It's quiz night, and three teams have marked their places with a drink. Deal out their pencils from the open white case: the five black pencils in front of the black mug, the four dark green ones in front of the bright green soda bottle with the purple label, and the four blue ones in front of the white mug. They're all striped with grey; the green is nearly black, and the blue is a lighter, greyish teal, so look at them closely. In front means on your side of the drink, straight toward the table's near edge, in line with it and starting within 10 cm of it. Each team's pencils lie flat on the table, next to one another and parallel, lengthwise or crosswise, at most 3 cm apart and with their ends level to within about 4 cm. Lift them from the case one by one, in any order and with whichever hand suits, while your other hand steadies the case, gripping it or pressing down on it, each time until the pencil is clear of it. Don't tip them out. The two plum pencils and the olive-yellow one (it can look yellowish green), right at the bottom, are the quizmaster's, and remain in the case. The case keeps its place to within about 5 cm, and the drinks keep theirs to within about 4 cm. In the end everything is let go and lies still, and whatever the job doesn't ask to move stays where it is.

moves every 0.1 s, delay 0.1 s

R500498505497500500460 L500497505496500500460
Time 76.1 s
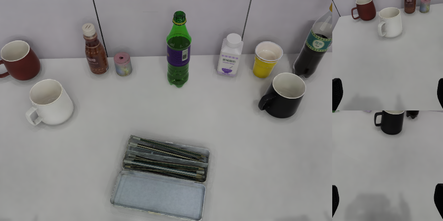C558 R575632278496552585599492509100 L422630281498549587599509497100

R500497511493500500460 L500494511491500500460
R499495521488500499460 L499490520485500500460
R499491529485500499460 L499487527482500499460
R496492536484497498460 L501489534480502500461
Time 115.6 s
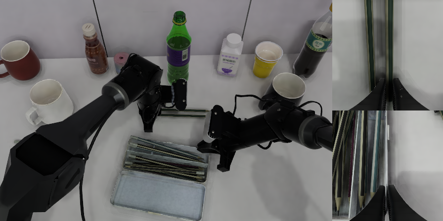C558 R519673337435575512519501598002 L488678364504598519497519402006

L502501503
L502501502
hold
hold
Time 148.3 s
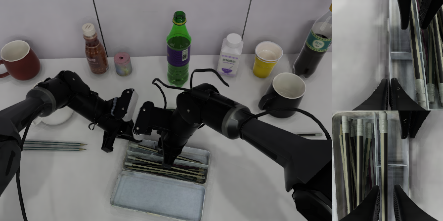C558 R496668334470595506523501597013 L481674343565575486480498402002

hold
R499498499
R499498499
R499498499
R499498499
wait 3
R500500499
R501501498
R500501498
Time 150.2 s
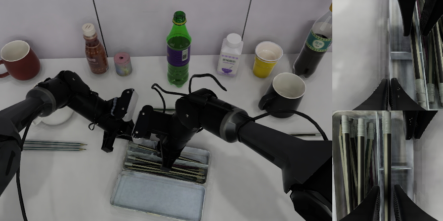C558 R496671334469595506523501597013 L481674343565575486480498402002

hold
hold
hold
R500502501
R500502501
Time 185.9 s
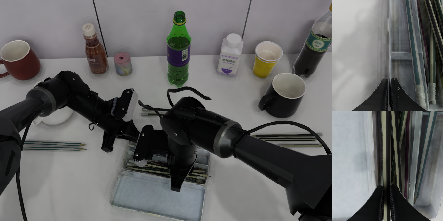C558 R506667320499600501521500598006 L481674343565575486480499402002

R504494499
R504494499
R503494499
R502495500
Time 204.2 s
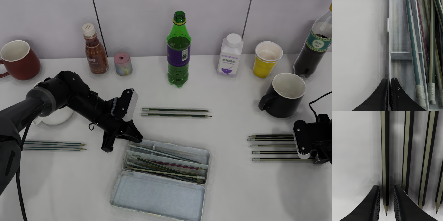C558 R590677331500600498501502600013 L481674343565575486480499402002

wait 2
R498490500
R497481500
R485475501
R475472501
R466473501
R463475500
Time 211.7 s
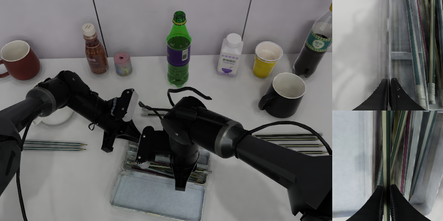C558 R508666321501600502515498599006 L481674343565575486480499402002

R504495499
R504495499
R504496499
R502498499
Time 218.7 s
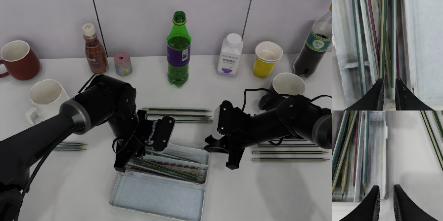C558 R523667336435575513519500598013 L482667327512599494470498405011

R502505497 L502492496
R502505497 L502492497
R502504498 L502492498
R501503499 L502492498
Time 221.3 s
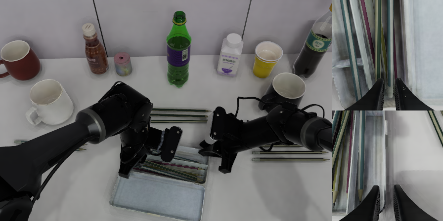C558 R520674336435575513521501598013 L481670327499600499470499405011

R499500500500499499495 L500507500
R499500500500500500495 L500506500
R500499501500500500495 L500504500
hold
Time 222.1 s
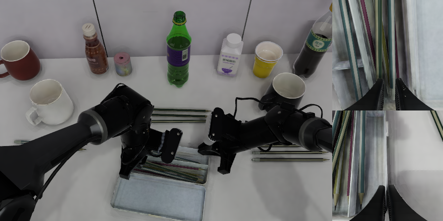C558 R519674336435575512520501598002 L481671327498600499470498405011

hold
hold
hold
hold
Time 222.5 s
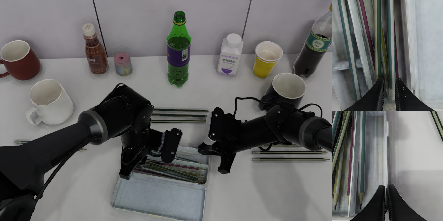C558 R519674336435575512520501598002 L481671327498600499470498405011

L500500498
L500501495500498500500
L500501496
L500499498
L500499500
L500502501
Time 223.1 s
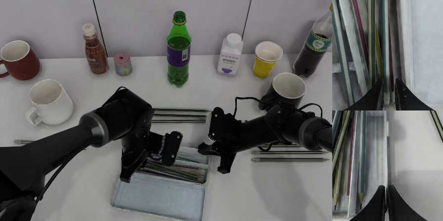C558 R519674336435575512520501598002 L481673325497600498472497404011

L500504501
L501505501
L500506501
L500506501
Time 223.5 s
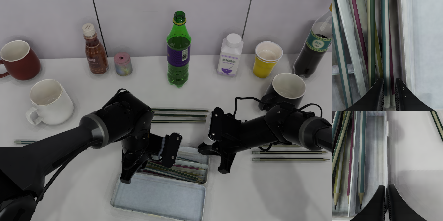C558 R519674336435575512520501598002 L481674325498600499472498404011

L500505501
L500504501
L500503501
L499501500
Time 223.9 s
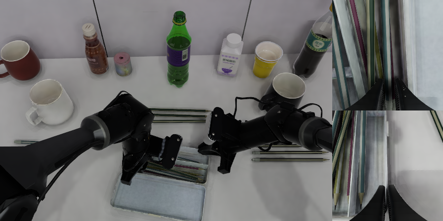C558 R519674336435575512520501598002 L481676325498600499471498404011

hold
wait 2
L500499501
L500498501
L500498501500500500495
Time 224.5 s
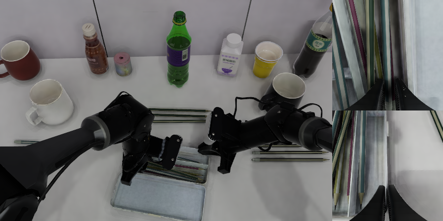C558 R519674336435575512520501598002 L481676325498600499471498404011

L500498501500500500495
L500498502500500500495
L500498502500500500495
L500498502500500500495
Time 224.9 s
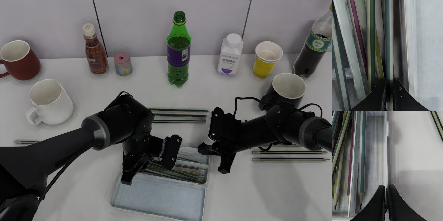C558 R519674336435575512520501598002 L481676325498600499472499404006

L500498502500500500506
L500499501
L500498501
L500496501
L500493501
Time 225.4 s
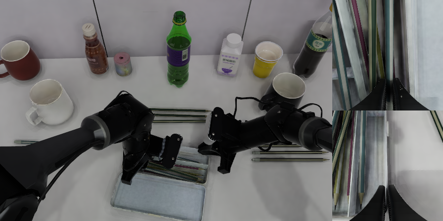C558 R519674336435575512520501598002 L481676326498600499472499404006

L500491500
L499487500
L499484501
L494480502502500498500
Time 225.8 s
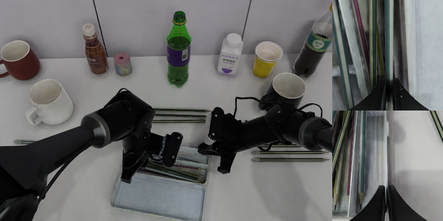C558 R519674336435575512520501598002 L481674326497600498472498404006

L490478504503500498500
L488479504504500498500
L486482503503500499500
L490489501
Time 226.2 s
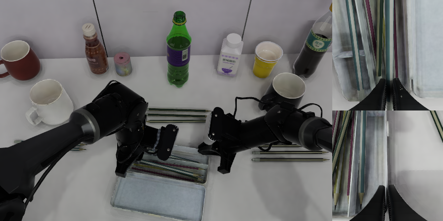C558 R519674336435575512520501598002 L479667328499600502473502404006

L494495498
L497498497
L497499497
L497499497
L497499497
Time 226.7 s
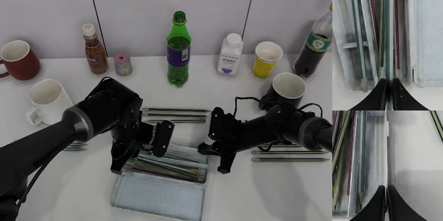C558 R519674336435575512520501598002 L477666328499600503473503404006

L498499498
hold
hold
hold
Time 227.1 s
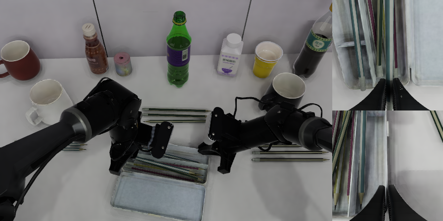C558 R519674336435575512520501598002 L477665328499600503472502404006

L490501501501499500500
L480501502502498500500
L469501505503497499500
L464502508504496498500
L462502509505496498500
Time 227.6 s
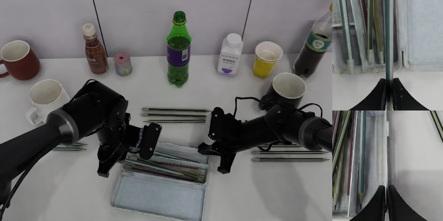C558 R519674336435575512520501598002 L470666327498600502474502403006

L462502509505496499500
L462502509505496499500
L462502508505496499500
L462502508505496499500
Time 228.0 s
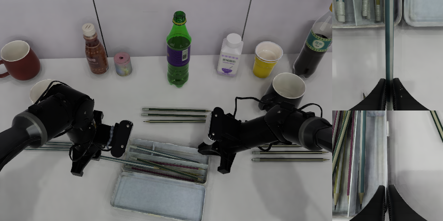C558 R519674336435575512520501598002 L455666329499600506480506402006

L461502509505496499500
L461502509505496499500
L461502509505496499500
L462502508504496498500
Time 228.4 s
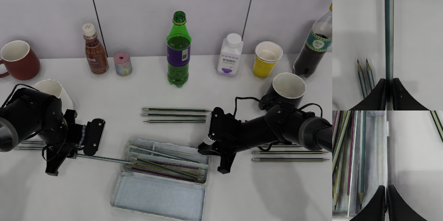C558 R519674336435575512520501598002 L442667330499600510484509402006

L462502508504496498500
L463502508505496498500
L463502508505496498500
L462502509505496498500
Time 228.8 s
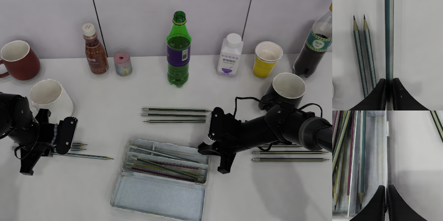C558 R519674336435575512520501598002 L426668332499599513490513401006

L462502509505496498500
L465505509505496498500
L470507508504496499500
L477508507503497499500
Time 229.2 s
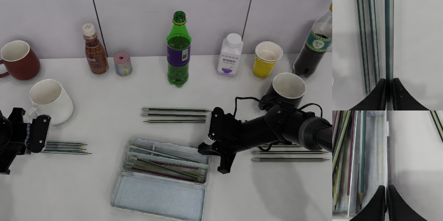C558 R519674336435575512520501598002 L413668334499598518494518402006

L486514505
L493517505
L497518504
L499516504
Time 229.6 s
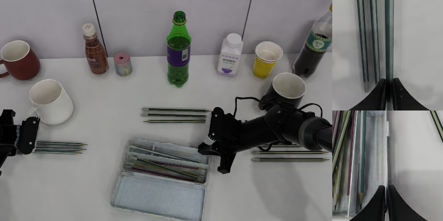C558 R519674336435575512520501598002 L408671335499598520496519402006

L499514504
L500510504
L501510504
L501511503
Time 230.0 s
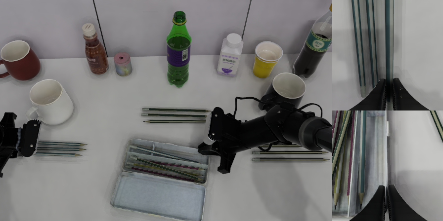C558 R519674336435575512520501598002 L407674335499598520496520402006

L501513503
L502511503
L501508503
L502505503
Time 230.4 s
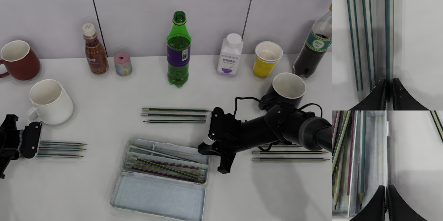C558 R519674336435575512520501598002 L407676335499598520496520402006

L502504503500498498514
L502505502500498498505
L501504502
L501503502
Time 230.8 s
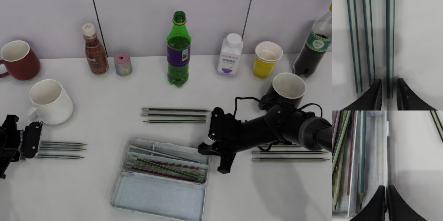C558 R519674336435575512520501598002 L407677335500598520496519402014

L500502502
hold
hold
hold
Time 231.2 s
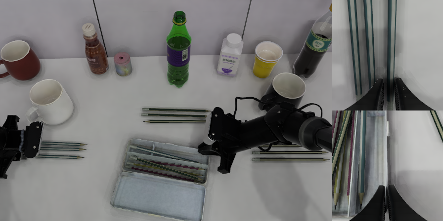C558 R519674336435575512520501598002 L408678335500598519498519402011

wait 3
L501490499
L503481496
L515475495
L526472495
L535474496
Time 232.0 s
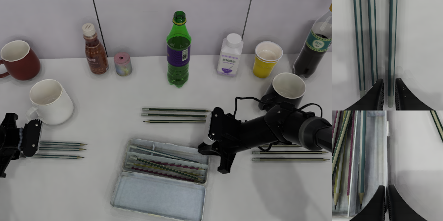C558 R519674336435575512520501598002 L410674335501598520498520402011

L538476496
L539480496499501501500
L539482495
L539486495498503501500
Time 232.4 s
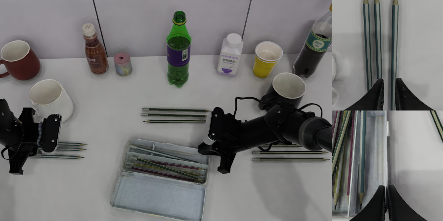C558 R519674336435575512520501598002 L423668334501598519497520402011

L540489495498504500500
L541491496497505500500
L541494495496505500500
L541497495495505500500
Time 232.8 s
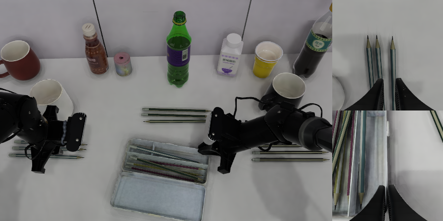C558 R519674336435575512520501598002 L437665333503598517492517402011

L541499495495506500500
L541499495495506500500
L541498494495506500500
L542498494495505500500
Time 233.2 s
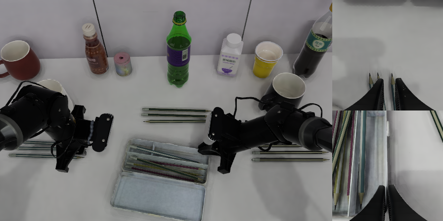C558 R519674336435575512520501598002 L450665332504599512484513402011

L542498494495505500500
L543498494495505499500
L543499493495505499500
L543499493495505498500
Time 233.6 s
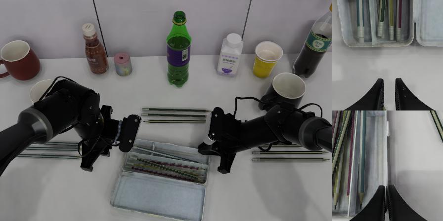C558 R519674336435575512520501598002 L464665331506600507477508403011

L543498493496505498500
L542498493495505499500
L539498493495505500500
L529498494496504500500
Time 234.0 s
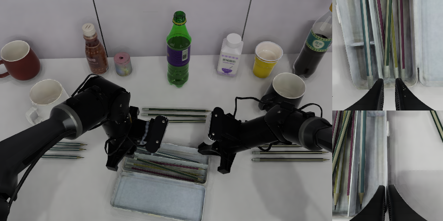C558 R519674336435575512520501598002 L478665330508600503471505404011

L522502494496503500500
L518504495497502500500
L516506495
L514505495498501500500
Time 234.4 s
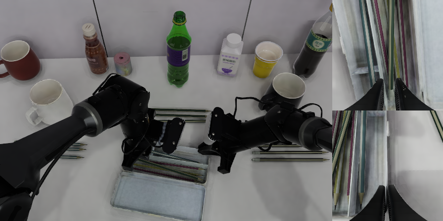C558 R519674336435575512520501598002 L486667329508600499468502405011

L511503496
L507503497
L505504498
L504506498499500500500
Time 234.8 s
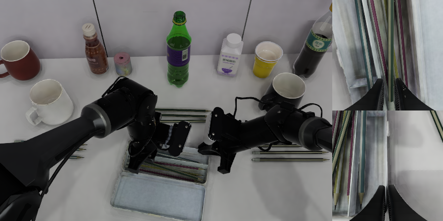C558 R519674336435575512520501598002 L488669328508600497467500406011

L503507498
L503507498
L502504498
L502502497
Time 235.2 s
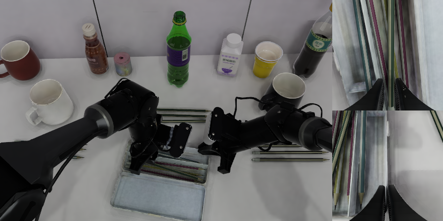C558 R519674336435575512520501598002 L489671328508600496467499406011

L501501496
L500501496
L501501496
L501501496
L501500497
